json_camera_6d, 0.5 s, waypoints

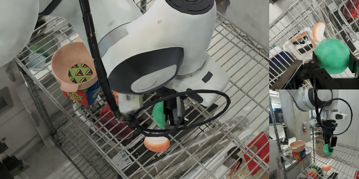R 70 48 782, 0 50 87, -10 -86 50, 54. Camera 842, 0 -50 -86
{"arm": {"position": [0.070, 0.048, 0.782], "rotation": [-0.995, 0.083, -0.048, -0.096, -0.863, 0.496], "gripper": 0.054}}

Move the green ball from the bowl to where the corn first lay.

{"arm": {"position": [0.179, 0.133, 0.807], "rotation": [-1.000, -0.022, 0.010, 0.024, -0.862, 0.506], "gripper": 0.014}}
